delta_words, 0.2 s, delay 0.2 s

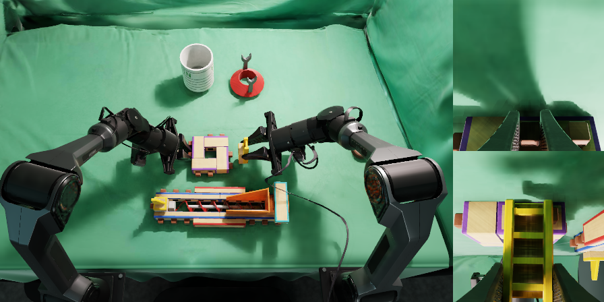R 63 777 327, -84 54 -5, 5 -2 -100, 31. L -95 832 335, 50 87 1, -2 0 100, 13. Camera 851, 1 92 38, 100 -1 0

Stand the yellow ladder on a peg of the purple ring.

R left 8 down 20 away 7 tipaway 1 cw 2 tipleft 3 close 31 L right 0 close 13
